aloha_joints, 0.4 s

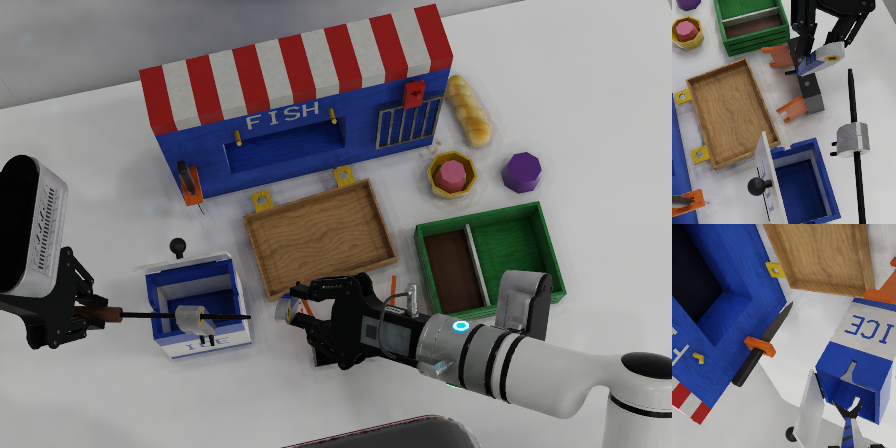R joints 16 97 32 113 -4 -24 2, 304 61 198, 50 75 -43, -81 24 -53, 22. L joints -49 -54 -52 -69 64 -83 91, 330 255 230, -9 -37 -93, -97 24 -1, 14. Camera 99 70 1032, 32 -6 -95, -19 -98 0
[-0.847, -0.950, -0.900, -1.199, 1.117, -1.445, 1.593, 0.22, 0.280, 1.699, 0.552, 1.973, -0.065, -0.423, 0.033, 0.35]

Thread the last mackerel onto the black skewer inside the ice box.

[-0.847, -0.950, -0.900, -1.199, 1.117, -1.445, 1.593, 0.00, 0.377, 1.648, 0.584, 2.052, 0.143, -0.478, 0.148, 0.17]
